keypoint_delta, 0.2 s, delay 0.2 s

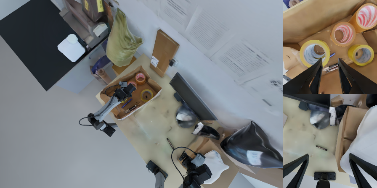R 332 929 -245, 28 88 38, 81 0 -59, 98. L -138 1038 234, -6 94 33, 99 0 17, 41. Camera 1235, 0 98 21, 100 0 0

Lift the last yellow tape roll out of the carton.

R500500500 L548506509515506476504506488
